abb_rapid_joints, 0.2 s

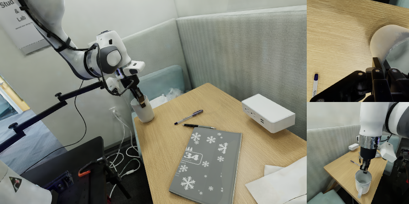R joints 30 28 5 -132 -11 163 39, 411 319 112, 0 4 -100, -9 100 4, 6. Camera 375 -363 472, 11 87 -48, 87 -32 -37
MoveAbsJ [29.5,27.6,5.5,-132.3,-11.0,163.2,38.6], vmax, fine, tool0;
g_MoveTo 5.6;

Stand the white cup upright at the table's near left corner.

MoveAbsJ [29.1,27.3,5.7,-132.6,-10.8,162.9,38.2], vmax, fine, tool0;
g_MoveTo 3.8;
